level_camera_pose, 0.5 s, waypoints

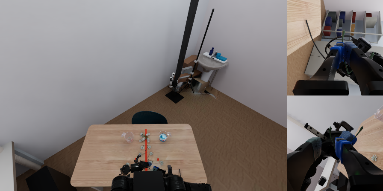R 65 1006 233, -77 -19 61, 19 84 51, 23. L 32 1037 269, 96 20 21, 20 -98 2, 2. Camera 1249, -1 72 69, 100 2 0
R516751308423481561519584551023 L508759317596520521520402502002

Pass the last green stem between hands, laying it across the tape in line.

R516751308423481561519584551022 L510759317596518520517402503000
